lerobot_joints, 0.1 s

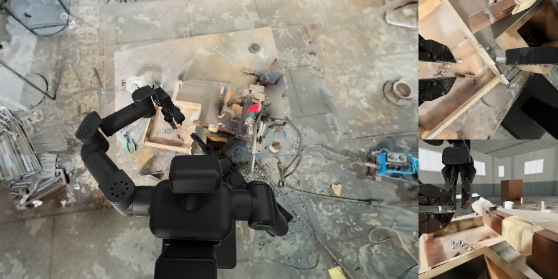R joints 16 -30 37 -127 -100 -2 -14, 353 51 184, 69 69 -22, -16 -15 -98, 11. L joints -74 48 -83 -98 -1 3 -83, 418 148 174, -19 -18 -96, -71 71 1, 26. Camera 1 -44 1254, 30 1 -95, 6 -100 1
{"right_j1.pos": 15.7, "right_j2.pos": -30.4, "right_j3.pos": 36.9, "right_j4.pos": -127.0, "right_j5.pos": -100.2, "right_j6.pos": -2.0, "right_j7.pos": -13.9, "right_grip.pos": 11, "left_j1.pos": -74.1, "left_j2.pos": 47.9, "left_j3.pos": -83.3, "left_j4.pos": -98.2, "left_j5.pos": -0.7, "left_j6.pos": 2.8, "left_j7.pos": -82.7, "left_grip.pos": 24}

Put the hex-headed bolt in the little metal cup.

{"right_j1.pos": 20.8, "right_j2.pos": -35.8, "right_j3.pos": 34.0, "right_j4.pos": -130.6, "right_j5.pos": -101.9, "right_j6.pos": -2.7, "right_j7.pos": -10.1, "right_grip.pos": 0, "left_j1.pos": -74.2, "left_j2.pos": 47.9, "left_j3.pos": -83.4, "left_j4.pos": -97.2, "left_j5.pos": -1.4, "left_j6.pos": 1.7, "left_j7.pos": -82.6, "left_grip.pos": 24}
